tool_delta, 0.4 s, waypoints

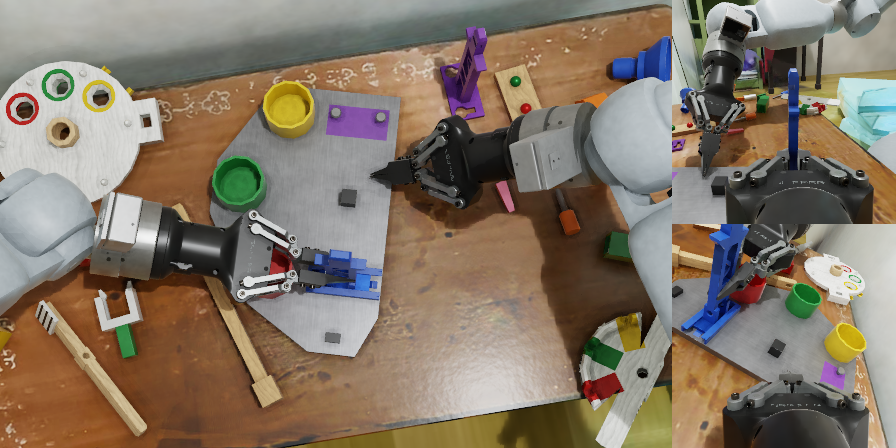R 28 843 253, -76 64 7, -24 -38 89, 0. L -8 802 136, 95 29 -12, -12 0 -99, 10. Camera 864, -2 97 23, 100 2 0

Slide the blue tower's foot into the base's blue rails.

R493492503502498501500 L496498495500500500490
